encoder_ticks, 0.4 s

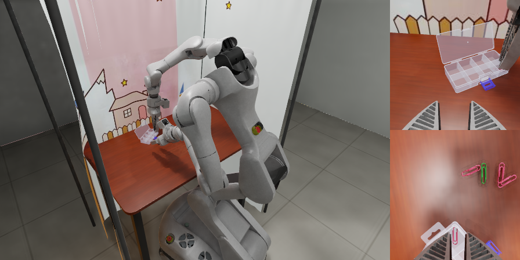R joints 49 -16 -127 -76 -99 54 -23, 536 -92 37, 3 3 -100, -93 38 -1, 17. L joints 81 7 33 -142 -10 57 35, 420 27 68, 78 -10 -62, -12 -99 0, 37. Base. Camera -452 791 923, 50 -66 -56, -80 -60 0
2607,1864,603,1178,926,2661,1789,17,2968,2122,2420,429,1933,2692,2442,37,0,0,2048

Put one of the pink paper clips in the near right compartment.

2706,1980,397,1196,1112,2514,1785,18,2968,2122,2420,429,1933,2692,2442,38,0,0,2048
